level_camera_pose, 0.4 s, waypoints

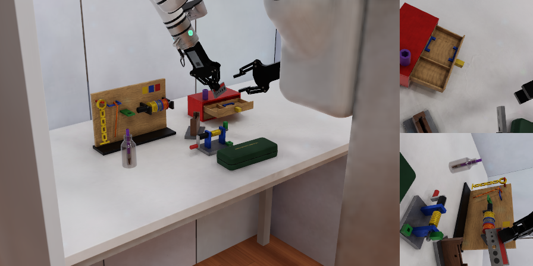R 112 409 1331, -90 38 21, -34 -92 19, 35. L 40 414 1307, 47 87 15, 76 -31 -57, 5. Camera 578, 0 39 92, 100 0 0
R528602583410538521466408519035 L510603577547587515576469443005

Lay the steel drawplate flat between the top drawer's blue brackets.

R529601581408534518467406507036 L510603577547587515576469443000
